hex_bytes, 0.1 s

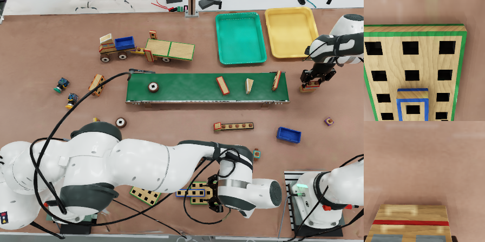R 592 976 497, 1 96 -26, 100 1 4, 64. L 61 951 -4, -50 86 0, 0 0 -100, 53. Camera 1024, -4 95 31, 100 4 0

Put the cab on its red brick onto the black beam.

7ED8007C5800800800BC0800800800800800800665
